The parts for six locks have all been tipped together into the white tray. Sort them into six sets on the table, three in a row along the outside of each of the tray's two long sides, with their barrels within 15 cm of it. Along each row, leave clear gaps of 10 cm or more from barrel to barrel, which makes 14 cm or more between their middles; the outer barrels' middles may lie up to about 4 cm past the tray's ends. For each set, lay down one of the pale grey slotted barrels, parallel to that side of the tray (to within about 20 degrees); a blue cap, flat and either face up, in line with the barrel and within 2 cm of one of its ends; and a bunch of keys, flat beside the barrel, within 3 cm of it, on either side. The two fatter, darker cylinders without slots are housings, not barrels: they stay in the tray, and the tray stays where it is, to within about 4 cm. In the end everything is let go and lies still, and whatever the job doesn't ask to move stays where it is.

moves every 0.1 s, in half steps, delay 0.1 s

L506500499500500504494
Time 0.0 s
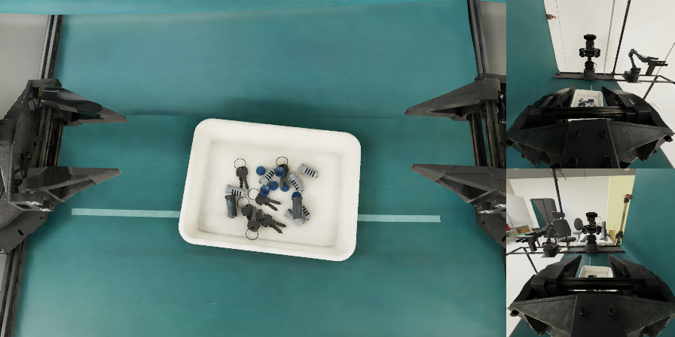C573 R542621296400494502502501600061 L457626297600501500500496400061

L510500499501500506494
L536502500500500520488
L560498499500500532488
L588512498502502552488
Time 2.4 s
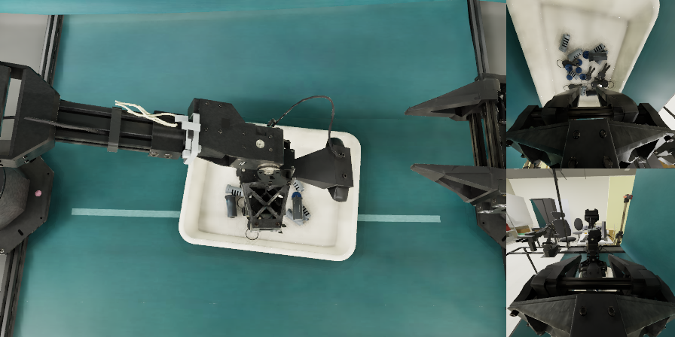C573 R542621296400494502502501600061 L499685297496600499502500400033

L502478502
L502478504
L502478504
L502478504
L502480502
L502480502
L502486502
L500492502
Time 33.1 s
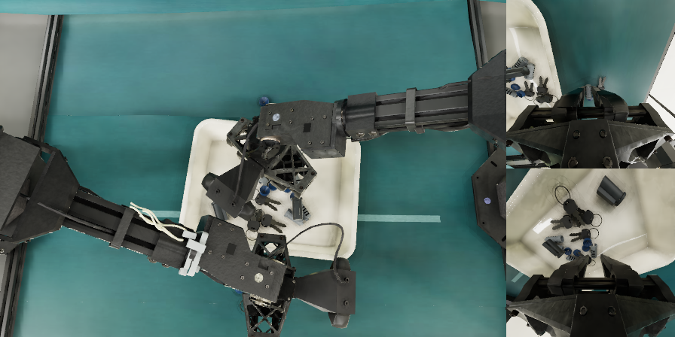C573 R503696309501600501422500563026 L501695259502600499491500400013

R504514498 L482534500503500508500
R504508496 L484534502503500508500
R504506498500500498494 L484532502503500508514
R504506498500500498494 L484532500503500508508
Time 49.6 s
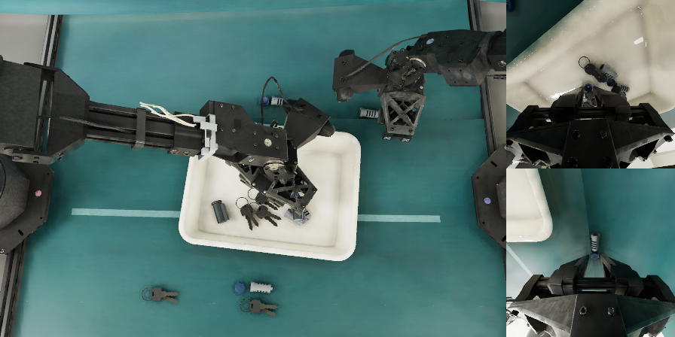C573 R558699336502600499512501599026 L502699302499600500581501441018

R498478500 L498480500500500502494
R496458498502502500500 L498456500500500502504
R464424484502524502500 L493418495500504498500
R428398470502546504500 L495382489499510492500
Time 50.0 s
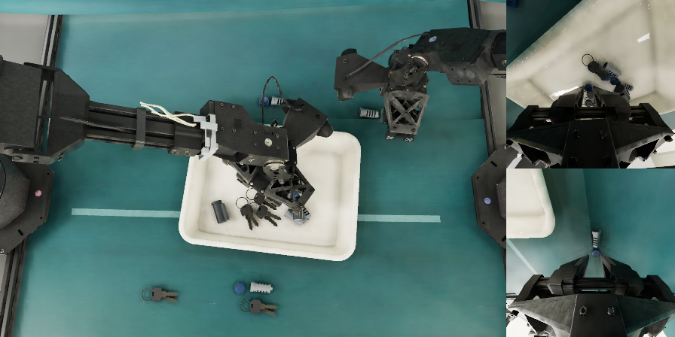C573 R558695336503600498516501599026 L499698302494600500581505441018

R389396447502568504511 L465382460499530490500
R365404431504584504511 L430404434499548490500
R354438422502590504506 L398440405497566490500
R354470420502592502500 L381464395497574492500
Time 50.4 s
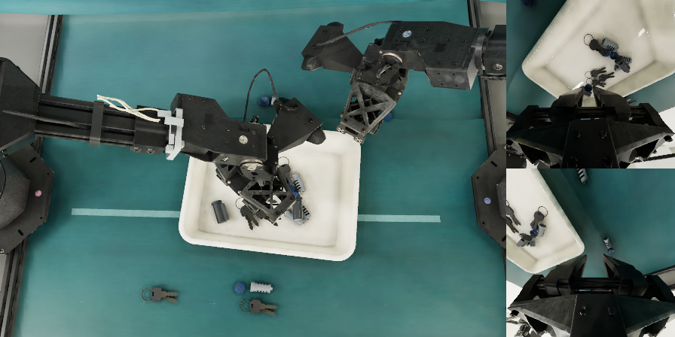C573 R540680327503600499560499580035 L490685296495600500566504425018

R356486424502592502500 L375476396497574492500
R356490426502590502500 L371480396497574494500
R388498441502568504500 L372482400497574494500
R418502457502546504500 L374486402497574494500
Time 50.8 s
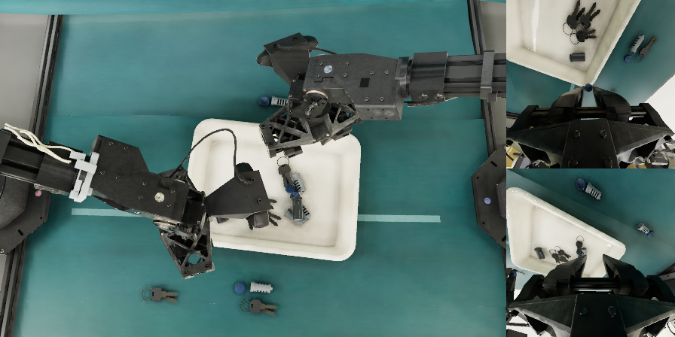C573 R517679314503600500595497532036 L467682278496600501524502403018

R453510477502522504500 L402494423497556494500
R475518491500506504500 L429500444497540494500
R488522497 L466514472498520496500
R492526499 L488524487498508496500
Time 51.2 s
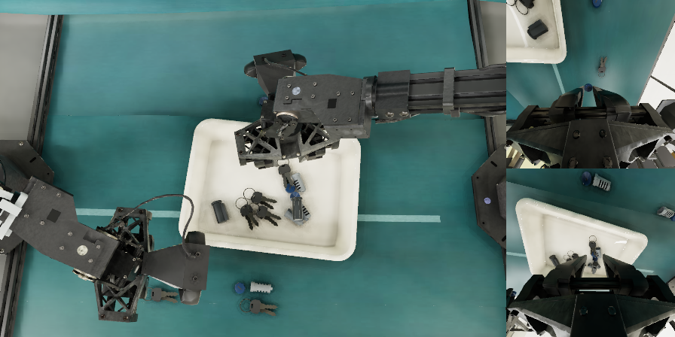C573 R509684310502600500599498517036 L450683265497600502490501401018

R496522498 L499532494
R498516498 L500540496
R500506498 L500532498
L500526496
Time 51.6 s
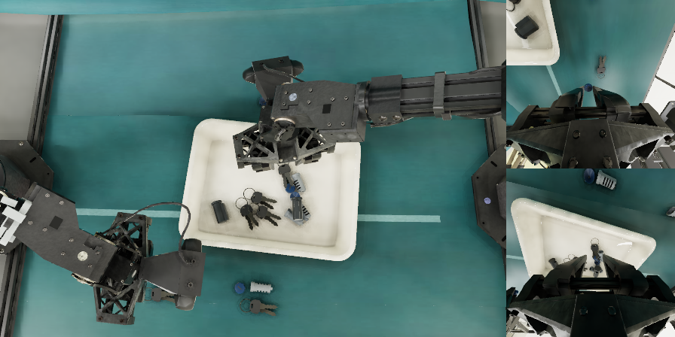C573 R508687310502600500599498517036 L450688265498600501489501401018

L502514496
L502506496
hold
hold
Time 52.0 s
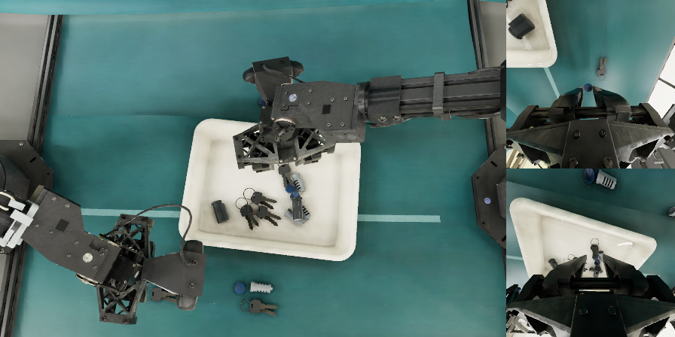C573 R509688310502600500599498517036 L450690265498600501489501401018

R500496498
R500496498
R498496500
R498494498
hold
R498496500
hold
R498496502
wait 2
R500510500 L498510500
R504528502 L496522498
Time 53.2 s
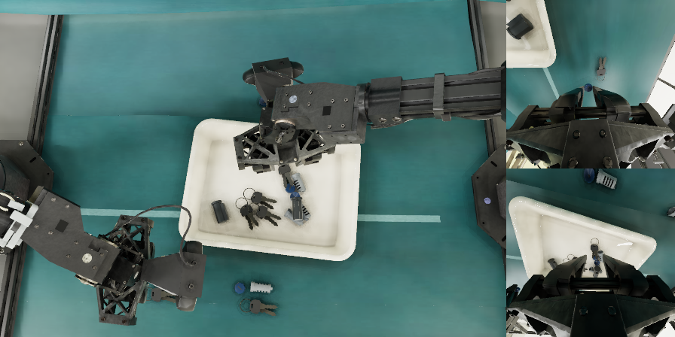C573 R509688310502600500598498518036 L450691265499600501489501401018

R504540504 L494534499
R506552503502498498500 L494538497
R506556503 L496532498
R508554503 L498526500
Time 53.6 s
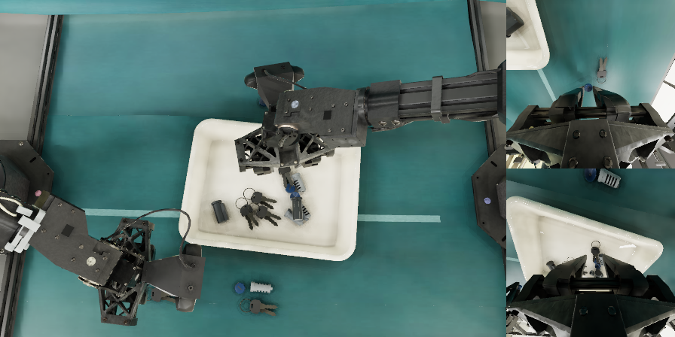C573 R508692310499600501598501518036 L449696264499600501488501401018

R508544501 L500514500
R506534501 L498506500
R506528499
R508522501
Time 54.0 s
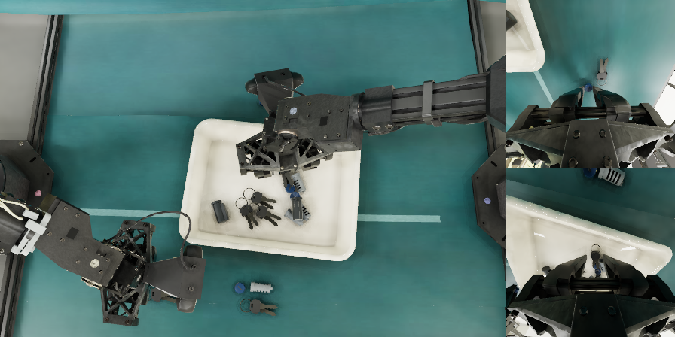C573 R509697311499600501598501518036 L449698264499600501488501401018

R508520501
R506518501
R506518501499500494494 L500502500500498500514
R506518501499500494494 L500502500500498500507
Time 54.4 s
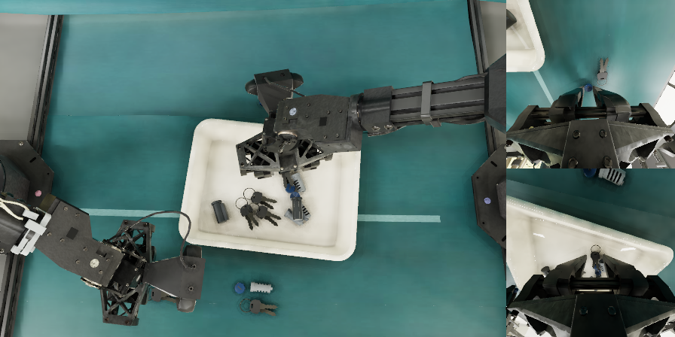C573 R509697310500600501598500518035 L449698264499600501489501401020

R504512502498500496488
R502506500500498498488
R500502500500500500488
R500500500500500500488
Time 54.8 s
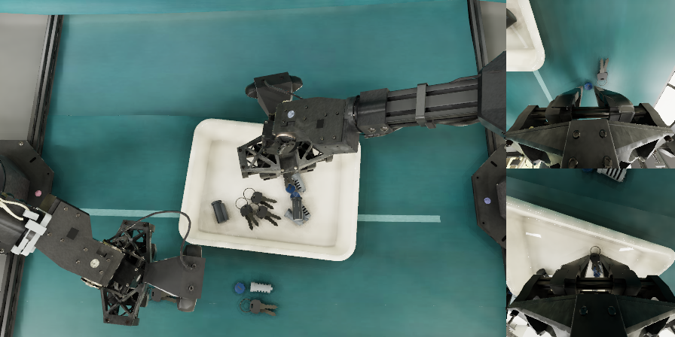C573 R510699310502600501598498519021 L449698264499600501489501401025

R500500500500500500489
R500500500500500500494
R500500500500500500494
R500478500500500500494 L502478502
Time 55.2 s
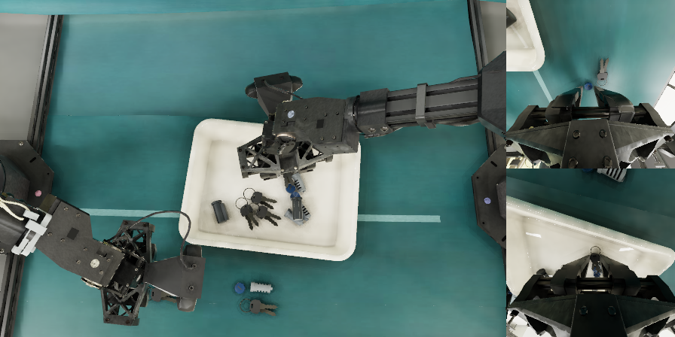C573 R509699310502600501598498519020 L449698264499600501490501401025

R500454500500500500504 L502456502
R497418512500492502500 L526420513498512498500
R489386523501482506500 L553392524498524496500
R487396562501450508500 L593394552497542494500
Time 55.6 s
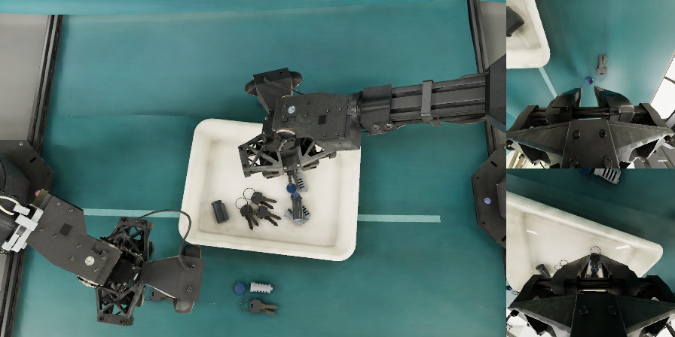C573 R511693310505600500597495523020 L449691265496600501484501401025

R488418600499422506500 L619406575497554494500
R489448626501406506500 L637438589498562496500
R489468634501402506500 L642470594500564498500
R491486634500400504500 L642486596500566498500
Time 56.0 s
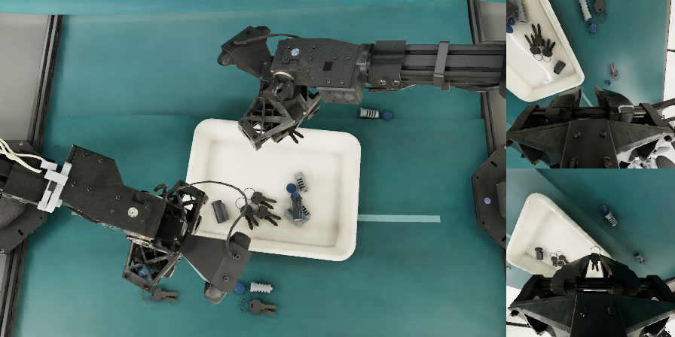C573 R509682326503600500573498569020 L469679277497600500449499414025

R489492630500400502500 L644488596500566496500
R490498606500422502500 L642488596500566496500
R491504580500442504500 L644488596500568496500
R493516541500470504500 L635486591498564496500
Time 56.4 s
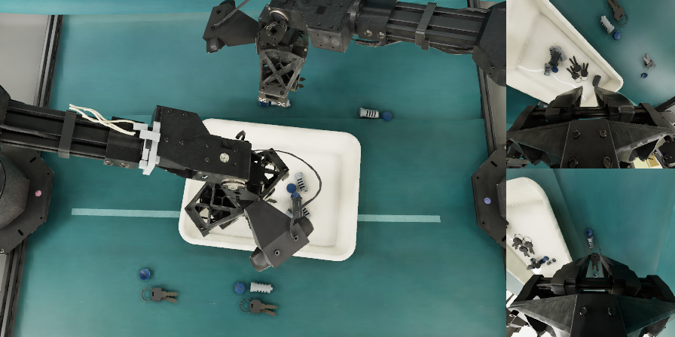C573 R509682347503600500522499598020 L493680293497600500416497446025

R490522517500490504500 L625484586498558496500
R491528507 L592486564500540496500
R492534503 L561490543499524494500
R496528502 L533500522499512494500
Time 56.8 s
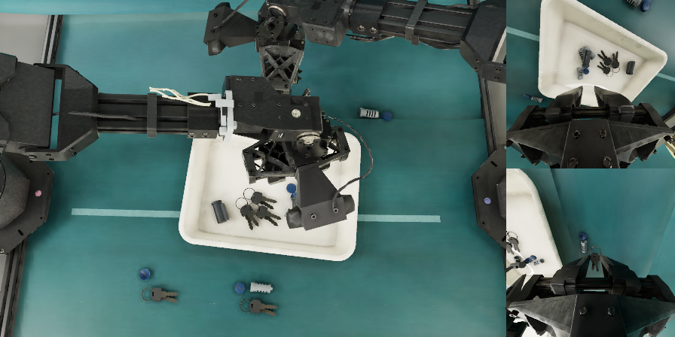C573 R508687351502600500513499599020 L512681306496600500403496476025

R500520500 L519508510499506494500
R502510500 L511512505
R500504500 L509514505
L504512504
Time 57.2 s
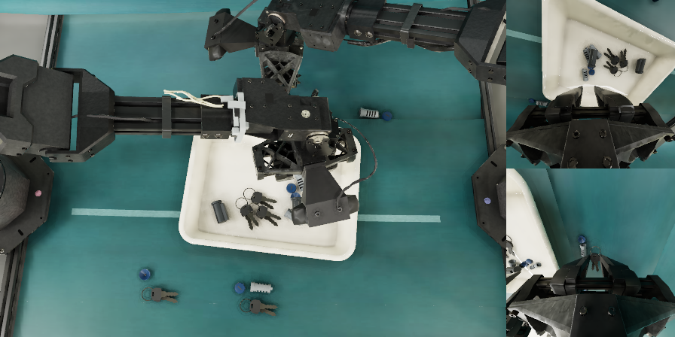C573 R508690351502600501513499599020 L515686307497600500402497480025

L502508504
L503496506
L503492506
L503486506
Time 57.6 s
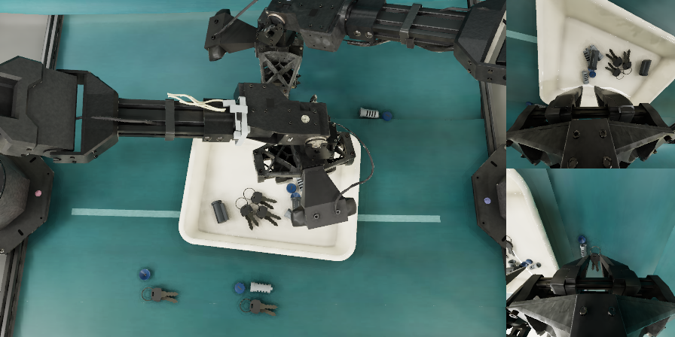C573 R508691351502600500513499599020 L515689307497600500402497480025

L502486504
L502484504
L502484504
L502486504
L502486504
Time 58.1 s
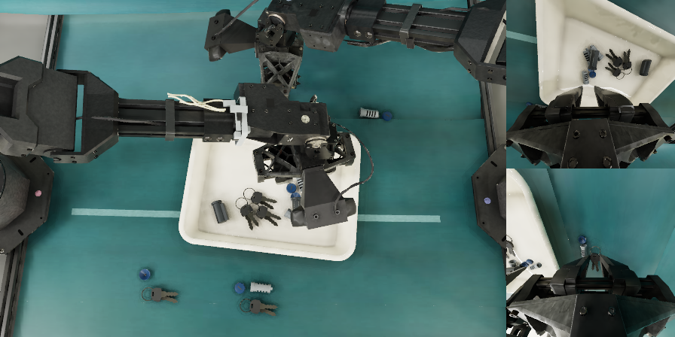C573 R508691351502600500513500599020 L515689307497600500402497480025

L503486506
L502488504
L502488502
L502488500
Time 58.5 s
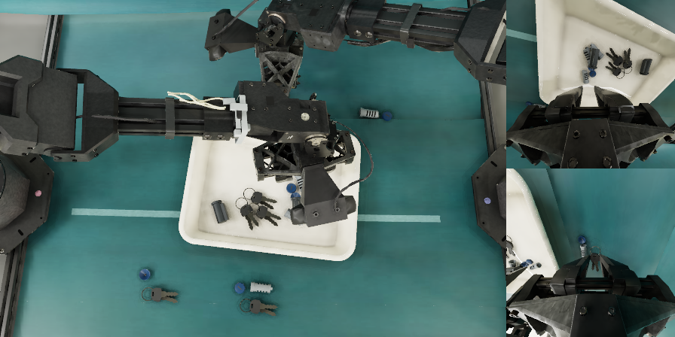C573 R508691351502600500513500599020 L515689307497600500402497480025

L502492500
L502494500
hold
hold
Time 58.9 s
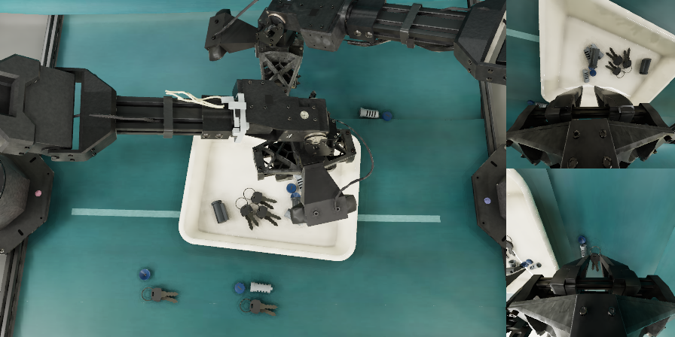C573 R508691351502600500513500599020 L515688307498600500402498480025

R502514500 L500514502500492500500
R502526500 L500530504500486500500
R502538502 L502546504500480500500
R504546502498498498500 L499560506500478502500
R504542502 L496566504498486504500
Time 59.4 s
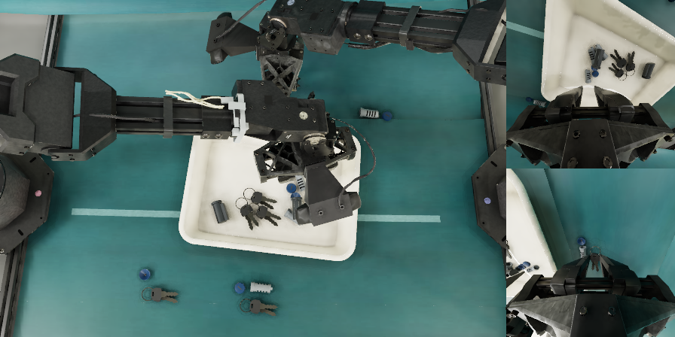C573 R508695351501600500512499599020 L516690308501600500404501471025

R504536500 L495568505499494506500
R502524498 L492558503499496506500
R502516500 L490550499501498506500
R502514498 L490540501501498506500
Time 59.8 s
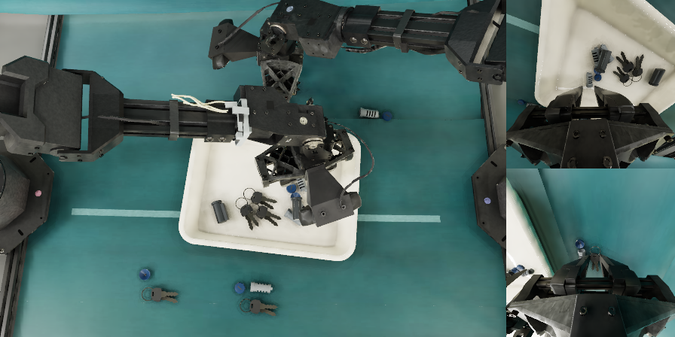C573 R508698351501600500512500599020 L517695308501600500405501469025

R502512498 L492534499501498506500
R500510500 L492530499501498508500
R502510498 L492530499501498508500
R500508500500500500514 L494528499501498506494
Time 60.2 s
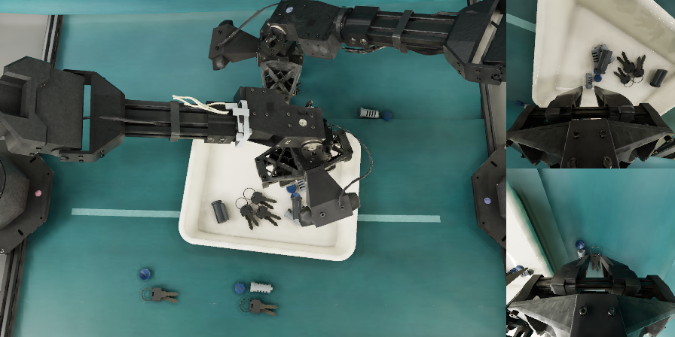C573 R508699351502600500512500599020 L516696308500600500405500469025

R500504500500500500507 L496524498500498504494
L498518498500500502488
L498510500500500502489
L498508500498500502491
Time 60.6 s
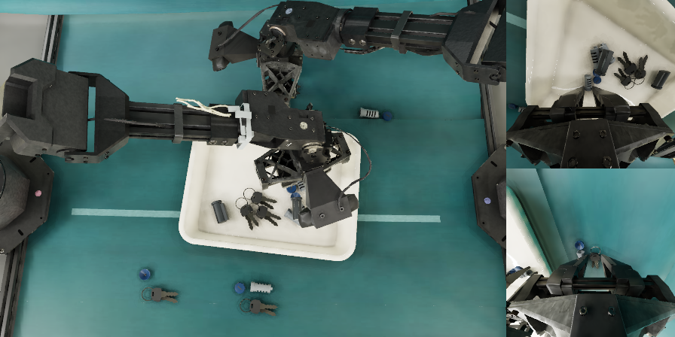C573 R508699351502600500512500599028 L516699308499600500405499468015

L498506500498500502492
L498506498500500500495
L498506498500500500495
L498482498500500500504
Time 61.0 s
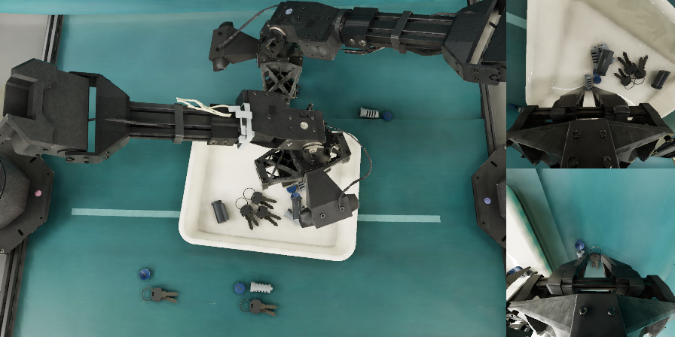C573 R509699351502600500512500599028 L516699308499600500405499468014

L498458500
L489420495500496502500
L491384491500492498500
R500478498 L464386466501476494500
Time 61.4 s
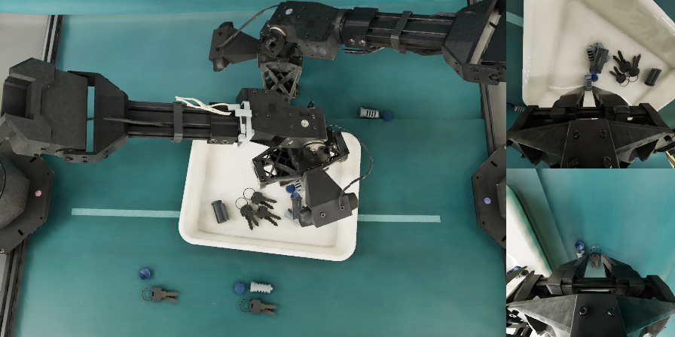C573 R509699351502600500512500599028 L513695308495600500406495466014

R500456496500502500500 L435406441501462492500
R499416456502526502500 L399442411501450494500
R494378418505552505500 L380466399501440494500
R495378368505570505505 L369480396500436496500
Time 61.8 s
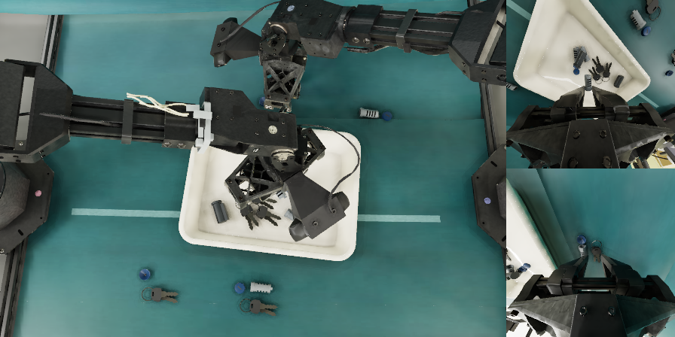C573 R510691346504600499530500595028 L498683296496600500423497436014

R497398337502580504505 L367484399500436496500
R502434327502584504500 L366486401500436496500
R506464328502586504500 L365488399500436496500
R505486354502574504500 L370492402500440498500
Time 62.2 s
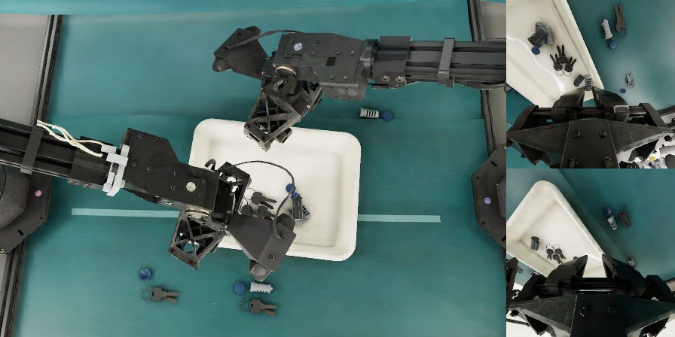C573 R510680320503600500571498570032 L478681281497600500454499411014

R504494381502558504500 L375494410500442498500
R500506434502532504500 L406502434500460498500
R500518470500512504500 L435508457500474500500
R499526494 L468522482500488500500
